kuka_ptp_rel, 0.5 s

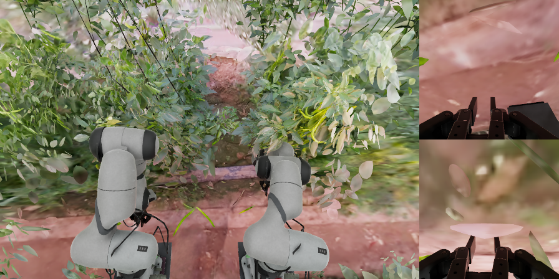R joints -11 92 -6 -65 -1 120 -13, 422 -425 15, -60 1 -80, -1 -100 -1, 31. L joints -4 54 8 -148 -6 178 20, 210 337 145, -40 9 -91, -22 -98 0, 23. Camera -126 -11 1509, 54 -2 -84, -1 -100 2

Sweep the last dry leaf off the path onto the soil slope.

R: PTP_REL {A1 0.35, A2 0.08, A3 0.26, A4 0.92, A5 -0.69, A6 1.04, A7 1.25}
R: GRIP(31.2)
L: GRIP(22.3)
